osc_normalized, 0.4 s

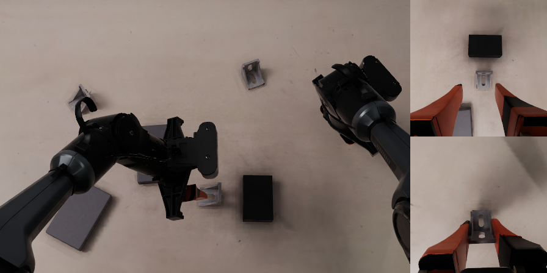R 417 -258 48, 13 -28 -95, -85 -52 3, 35. L 307 13 81, -1 -50 -87, -100 0 1, 52. Camera 60 5 899, 37 0 -93, -1 -100 0

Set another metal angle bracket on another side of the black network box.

[-0.039, 0.125, 0.044, 0.011, 0.004, 0.202, 1.00, 0.141, 0.235, 0.110, 0.050, 0.025, 0.163, -0.05]
